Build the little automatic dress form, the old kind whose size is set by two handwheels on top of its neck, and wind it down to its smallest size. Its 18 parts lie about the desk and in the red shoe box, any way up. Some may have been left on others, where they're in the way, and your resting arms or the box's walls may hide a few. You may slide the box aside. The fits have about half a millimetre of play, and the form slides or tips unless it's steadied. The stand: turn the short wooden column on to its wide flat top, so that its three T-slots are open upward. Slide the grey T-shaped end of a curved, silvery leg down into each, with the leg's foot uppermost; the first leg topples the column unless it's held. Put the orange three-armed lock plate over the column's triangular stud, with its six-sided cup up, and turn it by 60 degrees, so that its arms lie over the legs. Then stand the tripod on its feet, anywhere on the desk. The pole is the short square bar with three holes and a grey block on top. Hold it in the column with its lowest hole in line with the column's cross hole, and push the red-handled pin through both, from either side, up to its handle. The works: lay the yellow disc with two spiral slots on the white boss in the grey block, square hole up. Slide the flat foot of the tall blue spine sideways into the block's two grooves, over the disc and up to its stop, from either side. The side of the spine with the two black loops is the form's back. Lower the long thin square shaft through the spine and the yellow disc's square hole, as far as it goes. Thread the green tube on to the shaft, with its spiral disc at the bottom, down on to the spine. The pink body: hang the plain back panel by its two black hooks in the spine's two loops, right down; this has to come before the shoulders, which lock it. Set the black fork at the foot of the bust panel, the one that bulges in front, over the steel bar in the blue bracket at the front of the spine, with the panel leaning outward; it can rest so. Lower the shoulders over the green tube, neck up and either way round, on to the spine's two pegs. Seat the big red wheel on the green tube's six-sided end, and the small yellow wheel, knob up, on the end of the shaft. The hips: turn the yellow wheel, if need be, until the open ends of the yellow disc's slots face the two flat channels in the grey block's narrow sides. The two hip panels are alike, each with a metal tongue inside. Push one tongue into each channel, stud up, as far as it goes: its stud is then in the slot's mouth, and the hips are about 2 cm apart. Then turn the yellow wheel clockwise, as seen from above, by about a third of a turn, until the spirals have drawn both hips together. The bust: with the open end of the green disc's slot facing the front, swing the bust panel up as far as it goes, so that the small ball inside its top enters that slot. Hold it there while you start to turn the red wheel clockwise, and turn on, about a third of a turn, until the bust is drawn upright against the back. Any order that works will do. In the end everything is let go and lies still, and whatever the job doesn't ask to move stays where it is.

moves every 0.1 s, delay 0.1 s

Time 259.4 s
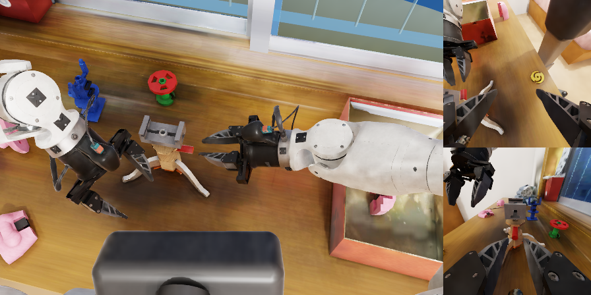C560 R490686354407531519520499598030e593615299 L460675322550581471448502415078e387578288

L502506491500502500500
L502508490500502500500
L502509487500503501500
L502509487501503501500
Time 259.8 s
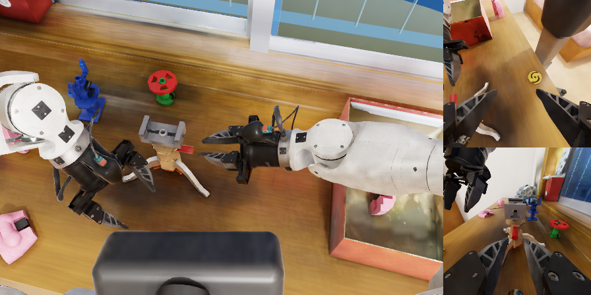C560 R490686354407531519520499598030e593615299 L460678318549582470445502416078e387578288

L502509488501503501500
L502509488
L502509488500502501500
L502507490
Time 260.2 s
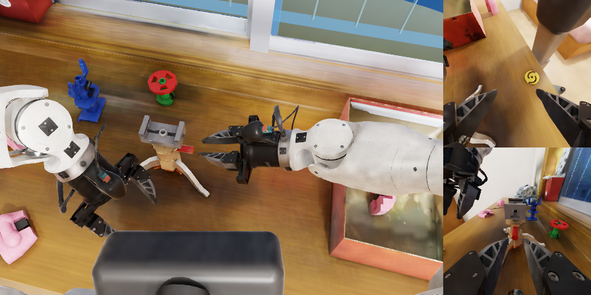C560 R490686354407531519520499598030e593615299 L461682314546583469442502418078e387579288

L502508490500503501500
L502510490500503501500
L502510489500503501500
L501510489
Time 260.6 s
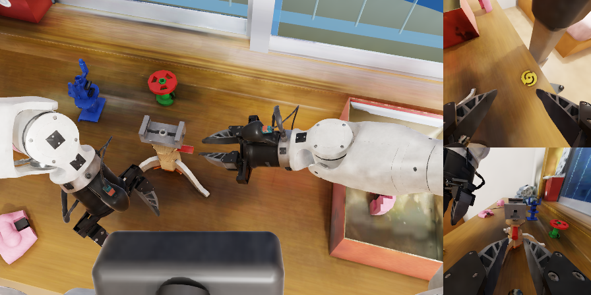C560 R490686354407531519520499598030e593615299 L461685310544584468439501421078e388579290

L502511489500502501500
L502511489500503501500
L502510489
L502508491500502500500
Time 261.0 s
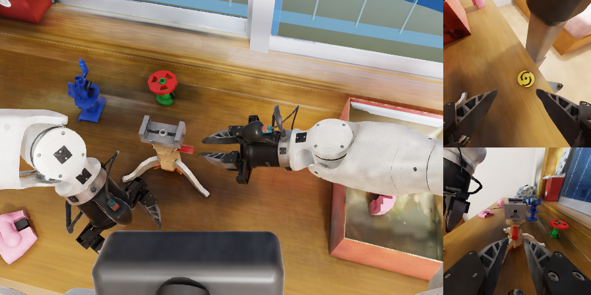C560 R490686354407531519520499598030e593615299 L462690306541585467436501423078e388581292

L501507492
L501507493501502501500
L501508493
L502507493
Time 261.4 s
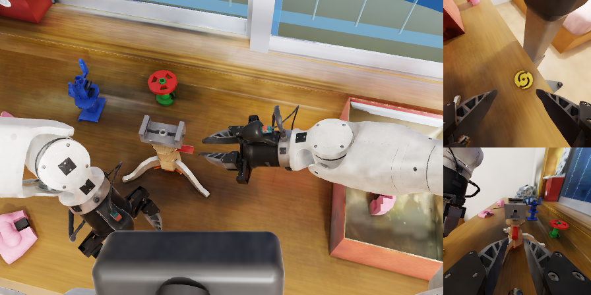C560 R490686354407531519520499598030e593615299 L462693303540586467435501424078e389582293

L501506494500501500500
L501505495500502501500
L501504495
L501504496
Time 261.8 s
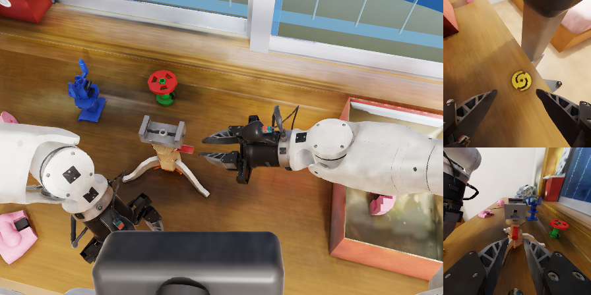C560 R490686354407531519520499598030e593615299 L462696301538586466433500425078e390582294

L501504496
L501504496500501500500
L501503497
L501503497
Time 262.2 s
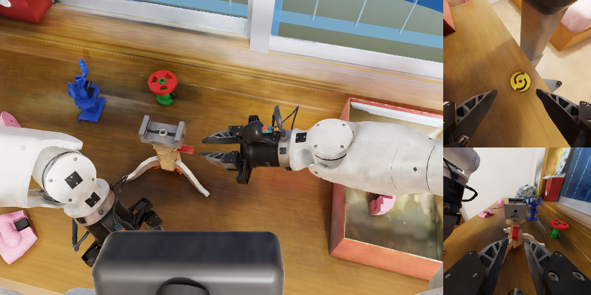C560 R490686354407531519520499598030e593615299 L462697299538586466433500426078e390583295

L501503497
L501503497500501500500
L501503497
L501502497
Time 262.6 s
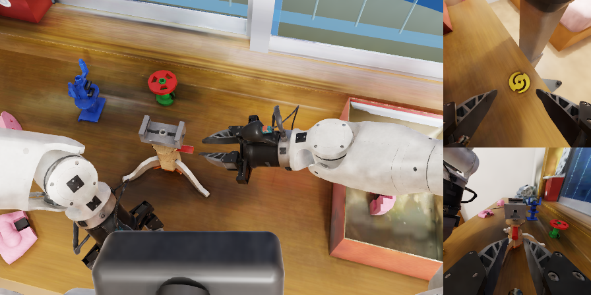C560 R490686354407531519520499598030e593615299 L462699298537586466432500427078e391584296

L501502497500501501500
L501503497
L502503497
L501502498
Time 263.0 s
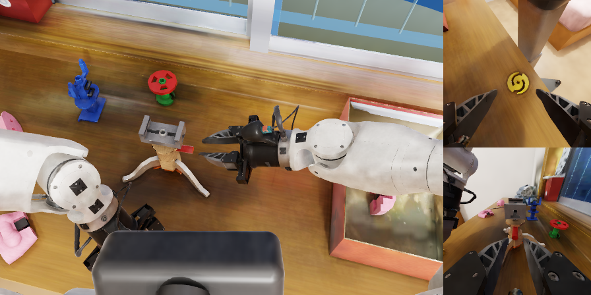C560 R490686354407531519520499598030e593615299 L462700297536587465431500427078e391584297

hold
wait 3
L502504497
L504509495500501500500
L506514492
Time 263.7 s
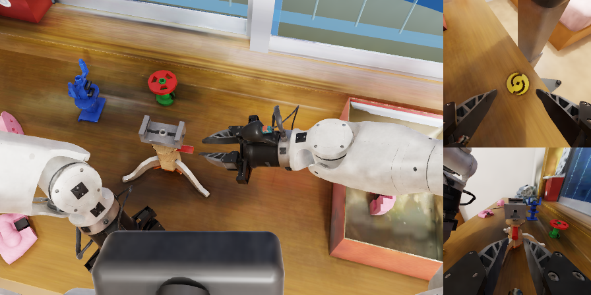C560 R490686354407531519520499598030e593615299 L463701296536587465431500428078e392585298

L507516493
L505512494
L504510496
L503510498
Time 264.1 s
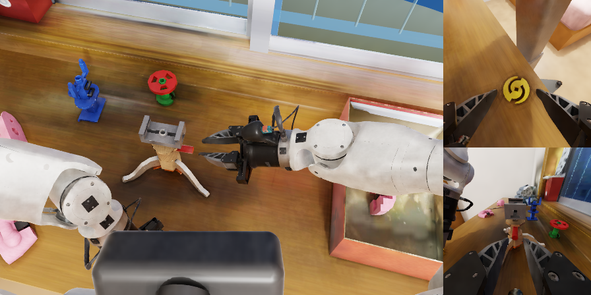C560 R490686354407531519520499598030e593615299 L465707293536586465431500428078e394589302

L503509498
L503507499500501501500
L502505499
L502505500
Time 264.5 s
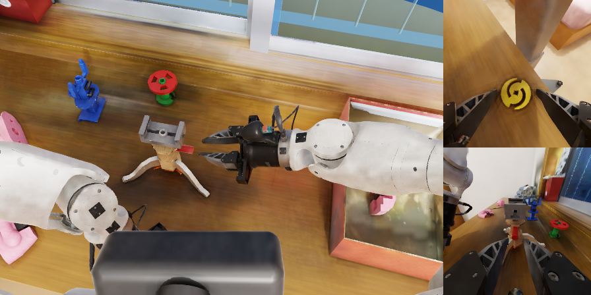C560 R490686354407531519520499598030e593615299 L467710292535587464430499429078e396591304

L502506499
L502506499
L501503500
hold
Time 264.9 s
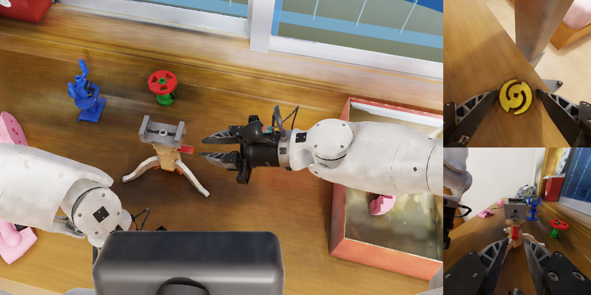C560 R490686354407531519520499598030e593615299 L468712291535587464430499429078e397593305

L500501502500499500460
L500501502500499500460
L500500502500500500460
L500500502500500500460
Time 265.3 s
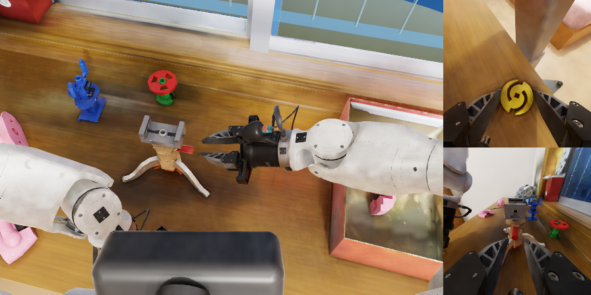C560 R490686354407531519520499598030e593615299 L468712291535586464430499429058e397593305

L500500501500500500460
L499500501500500500460
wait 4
L500493501
L500487501
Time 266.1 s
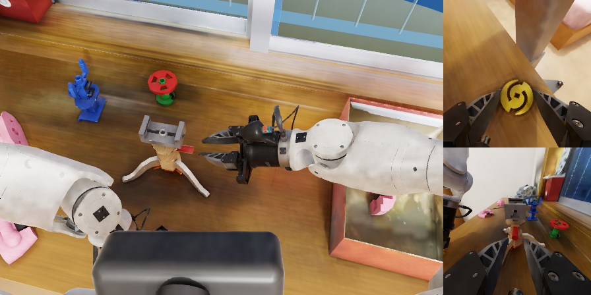C560 R490686354407531519520499598030e593615299 L467712291535586464430499429058e397592305

L501474508500497500490
L501463516500493500490
L503460529501490499490
L503462537501487499490
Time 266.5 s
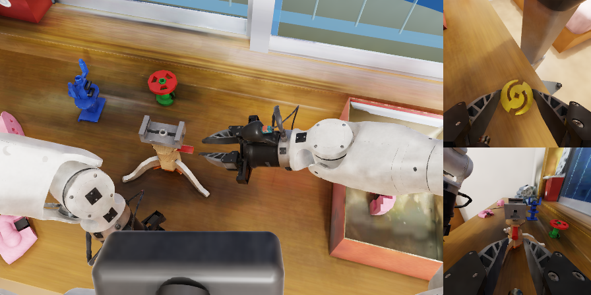C560 R490686354407531519520499598030e593615299 L468700296537586466435498424058e393586300

L502464543501485499490
L501465545501485500490
L501467546501485500490
L502468547502485499490
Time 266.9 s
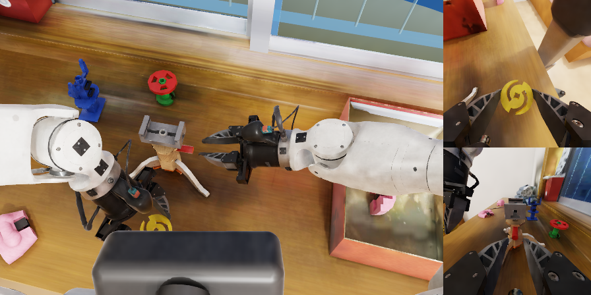C560 R490686354407531519520499598030e593615299 L469685313544586475453498412058e390580293

L501470548502484500490
L501471549501483500490
L501477543501486500490
L501482537501488500490
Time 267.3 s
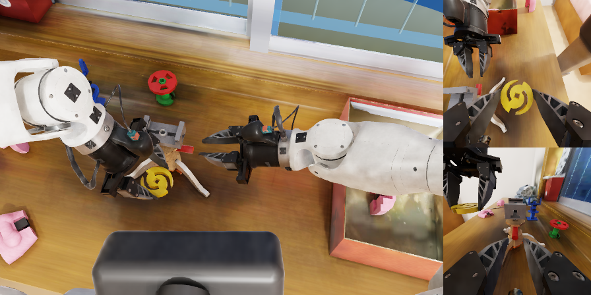C560 R490686354407531519520499598030e593615299 L469673332549586487475500403058e390577292

L501484533500488500490
L501490521500493500490
L501493519501494500490
L501493521500493500490
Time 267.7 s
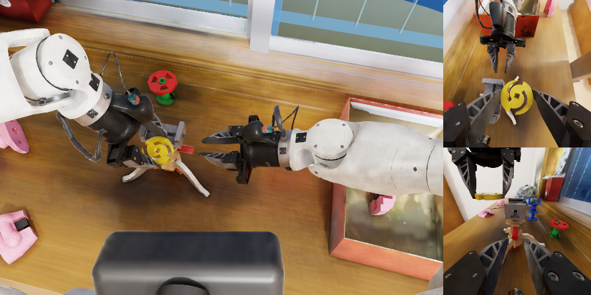C560 R490686354407531519520499598030e593615299 L470668343551586494489500401058e392575293

L501492523501493500490
L501494518500494500490
L501496514500495500490
L501497511501496500490
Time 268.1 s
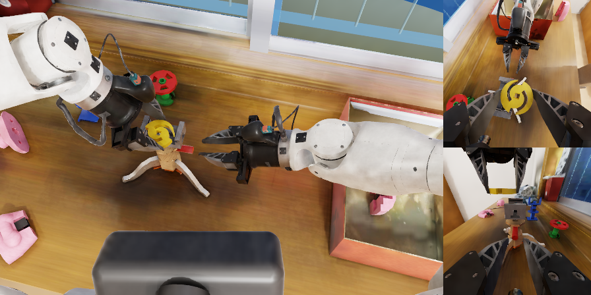C560 R490686354407531519520499598030e593615299 L470665351551586499498500400058e394575295

L501500508
L501503507500498500490
L501504507
L501504507500498500490
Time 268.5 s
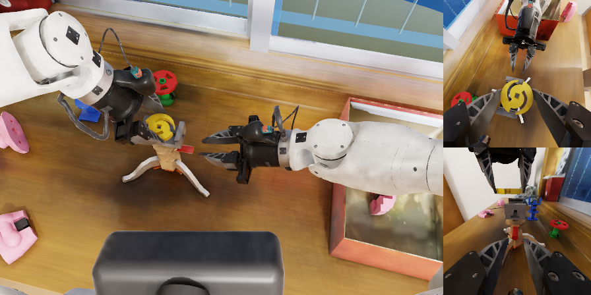C560 R490686354407531519520499598030e593615299 L470666354551586501502500400058e395575296

L501504507500497500490
L501503505
L501501502
hold
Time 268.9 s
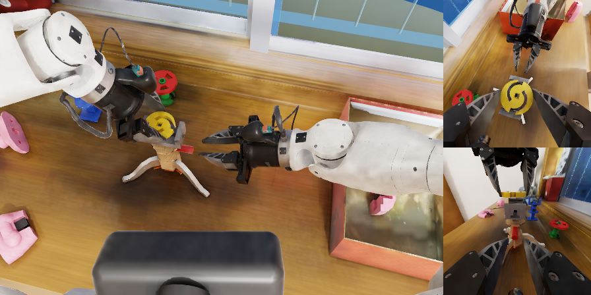C560 R490686354407531519520499598030e593615299 L470667356551586502505500400058e396576297

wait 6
L501502502
L501503504
L500503503
L500504502
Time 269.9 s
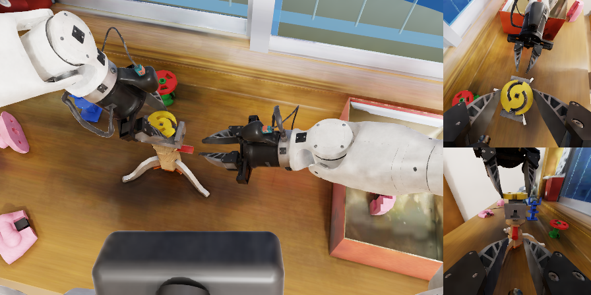C560 R490686354407531519520499598030e593615299 L471668357551586503505500400058e397576298

L500503501
hold
hold
hold
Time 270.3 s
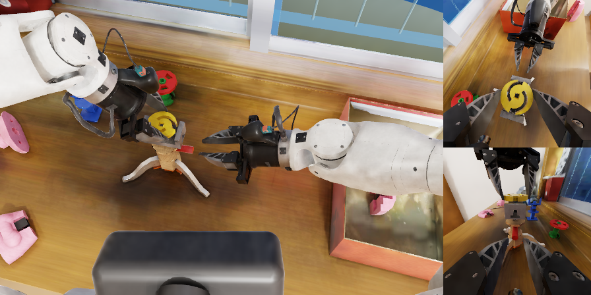C560 R490686354407531519520499598030e593615299 L471669357551586503505500400058e397576299

L500500500499500501490
L500501500
L499502499
L499503499
L499505499
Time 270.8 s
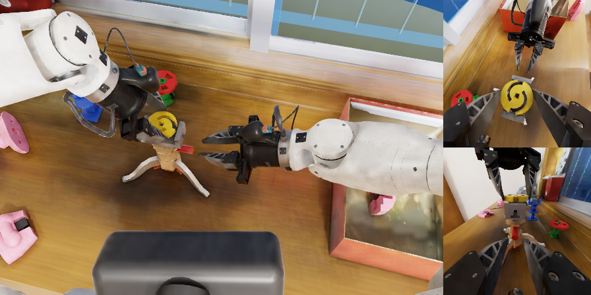C560 R490686354407531519520499598030e593615299 L471669358550586502505500400058e397576299

L499506499499501500490
L499507499
L499508499
L499507500
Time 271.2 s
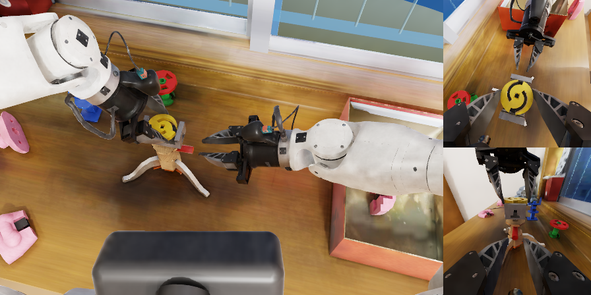C560 R490686354407531519520499598030e593615299 L471671357551586501504499400058e398577300

L499503500
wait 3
L500501500
hold
L500503500
L500504500
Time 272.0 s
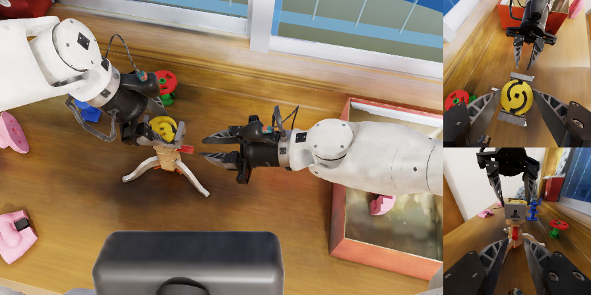C560 R490686354407531519520499598030e593615299 L470673357550586501504499400058e398578301

L500505499
L500504500500499500490
L500505499
L500506499
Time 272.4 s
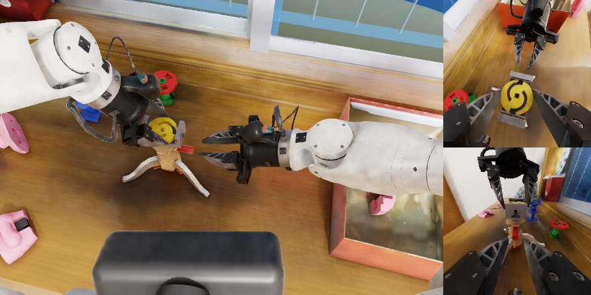C560 R490686354407531519520499598030e593615299 L470674358550586501505499400058e398578301

L500504499
L500500500
hold
hold
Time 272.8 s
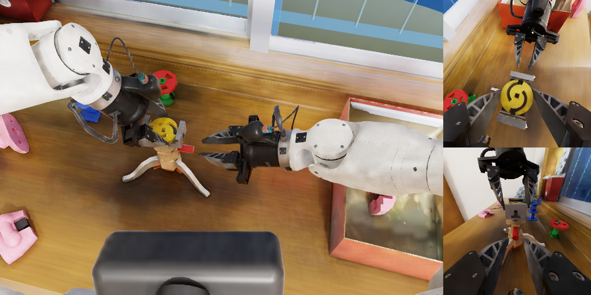C560 R490686354407531519520499598030e593615299 L471675358551586502505499400058e398579301

hold
hold
L500500500500500500518
L500500500500500500518
L500500500500500500515
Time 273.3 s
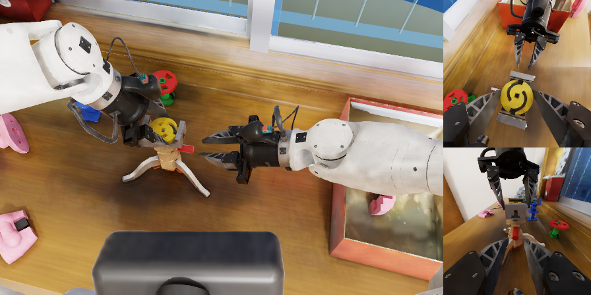C560 R490686354407531519520499598030e593615299 L471675358551586501505499400066e398579301

hold
hold
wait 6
L496494500
L492487500
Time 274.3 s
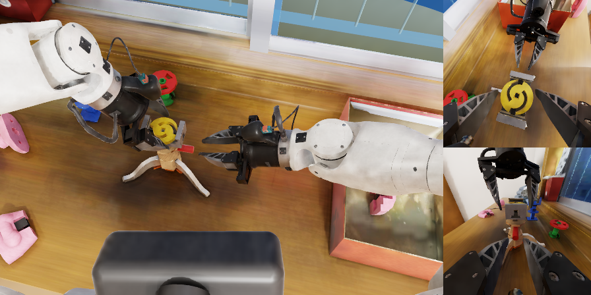C560 R490686354407531519520499598030e593615299 L470674358550586501505499400075e398578301

L485484503504504501480
L480485505507509503480
L480492507509512504489
L481499511510514505500
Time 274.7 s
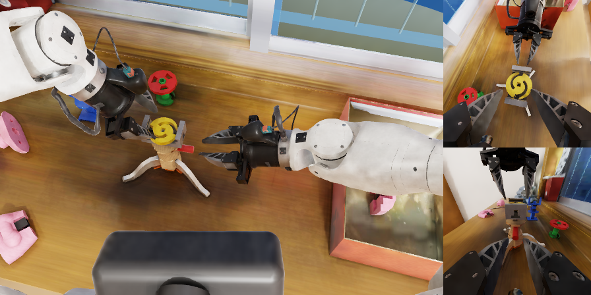C560 R490686354407531519520499598030e593615299 L464669359548588503495506400056e396576298

L482503510509514505500
L483502511510514505500
L482502512510515506500
L482502512510515506500
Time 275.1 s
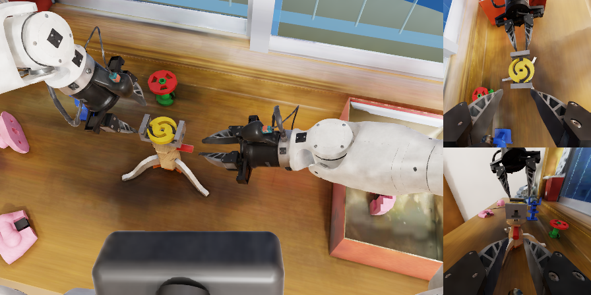C560 R490686354407531519520499598030e593615299 L456670364542590506472519406055e396575297

L482502511509515506500
L483502511509515506500
L483501512509515506500
L483501511508515506500
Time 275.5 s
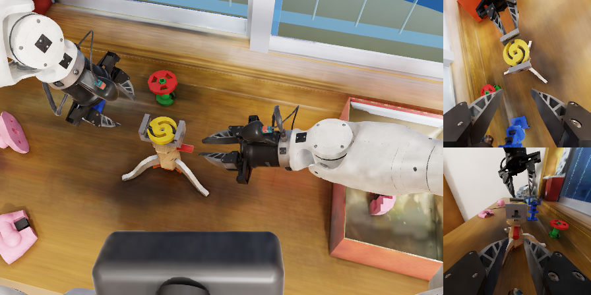C560 R490686354407531519520499598030e593615299 L449671368536593510449528419055e396575297

L483502512508515506500
L483503512508516506500
L483503511508516507500
L483503510507515507500
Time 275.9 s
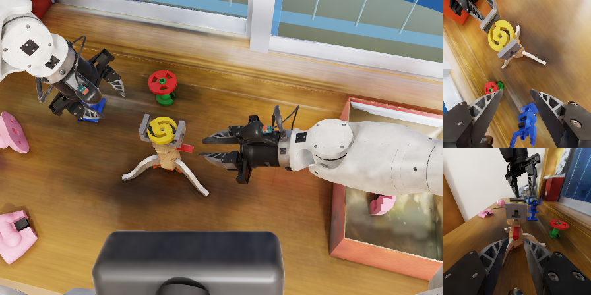C560 R490686354407531519520499598030e593615299 L442672373529595513428531438055e397575298

L484503510506515507500
L483503511506516507500
L483502511506516507500
L483502511506516507500
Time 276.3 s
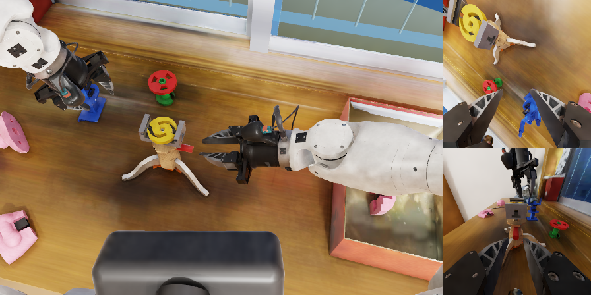C560 R490686354407531519520499598030e593615299 L434673378522596517412527460055e397576299

L484502511506516507500
L484503511506515507500
L483503510505515507500
L483502510504516508500
